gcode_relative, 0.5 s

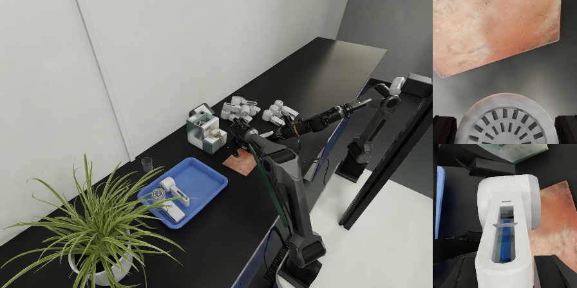R 340 -65 168, 76 23 -60, -4 -91 -41, 20. L 429 -34 111, 12 -56 -82, 95 -17 25, 55. Camera 0 741 842, 48 -60 -64, -78 -62 0

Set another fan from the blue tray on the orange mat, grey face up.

T1 G91 G1 X-2.5 Y-1.7 Z-4.6 A-0.2 B0.4 C-0.1 S0.0
T2 G91 G1 X-0.5 Y0.0 Z-0.4 A0.0 B0.0 C-0.3 S94.0
